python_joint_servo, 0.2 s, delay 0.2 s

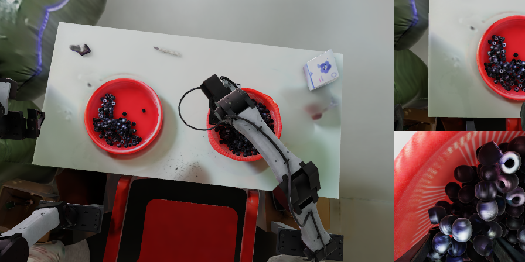R joints 42 138 128 -76 4 43, 368 -75 72, 10 -1 -99, -3 -100 1, 50. L joints 13 76 98 -84 5 11, 267 438 307, 47 2 -88, 3 -100 -1, 98. Camera 143 -10 1060, 17 2 -98, 11 -99 0
right.servo_j([0.733, 2.402, 2.231, -1.327, 0.071, 0.756])
right.gripper.move(0.050)
left.servo_j([0.234, 1.323, 1.704, -1.475, 0.090, 0.184])
left.gripper.move(0.098)

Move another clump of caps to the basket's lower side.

right.servo_j([0.734, 2.397, 2.226, -1.327, 0.076, 0.748])
right.gripper.move(0.060)
